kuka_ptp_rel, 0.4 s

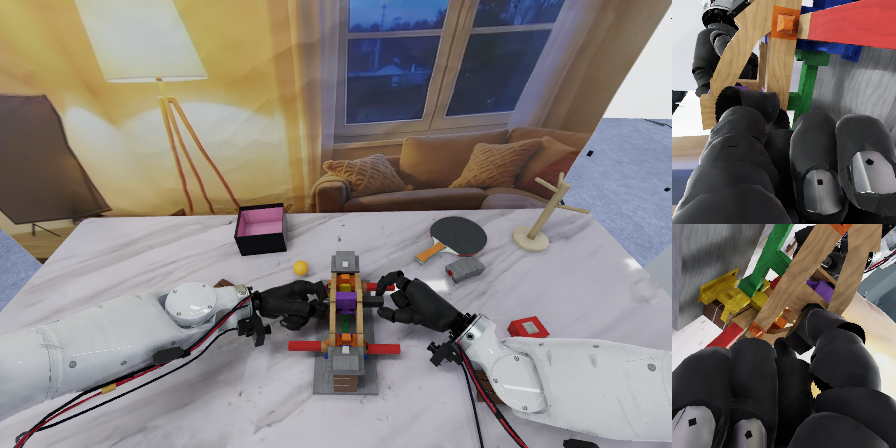R joints -27 -48 -37 -76 22 -40 -52, 463 -88 119, -2 97 -25, -99 1 11, 25, tips -55 -113 190, -44 -146 200, -50 -116 104, -25 -109 113, -14 -106 107. L joints 34 -55 12 -62 -66 -21 -20, 464 18 100, -23 -97 11, 64 -24 -73, 0, tips -10 132 200, -4 126 193, -23 116 122, -2 109 119, 11 106 112. Camera 164 -9 619, 72 1 -69, 0 -100 -2

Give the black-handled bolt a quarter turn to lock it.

R: PTP_REL {A1 0.12, A2 -0.01, A3 -0.05, A4 -0.05, A5 0.15, A6 0.22, A7 0.29}
R: GRIP(14.7)
R: SET_thumb({thumb_x 2.9, thumb_y -2.8, thumb_z -0.8})
R: SET_index({index_x 2.9, index_y 5.4, index_z -3.2})
